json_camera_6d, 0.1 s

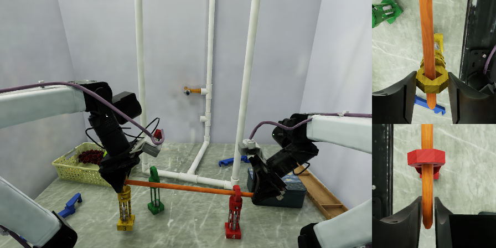R 190 202 568, -73 64 25, 1 -36 93, 12. L -171 157 549, 35 88 31, -3 34 -94, 38. Camera 520, 0 -94 -35
{"right": {"position": [0.190, 0.202, 0.568], "rotation": [-0.689, -0.680, -0.252, 0.008, -0.355, 0.935], "gripper": 0.012}, "left": {"position": [-0.171, 0.157, 0.549], "rotation": [0.935, -0.325, -0.145, -0.028, 0.339, -0.940], "gripper": 0.038}}

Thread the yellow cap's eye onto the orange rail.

{"right": {"position": [0.190, 0.202, 0.568], "rotation": [-0.690, -0.679, -0.252, 0.008, -0.355, 0.935], "gripper": 0.000}, "left": {"position": [-0.140, 0.157, 0.553], "rotation": [0.930, -0.344, -0.131, -0.006, 0.341, -0.940], "gripper": 0.000}}
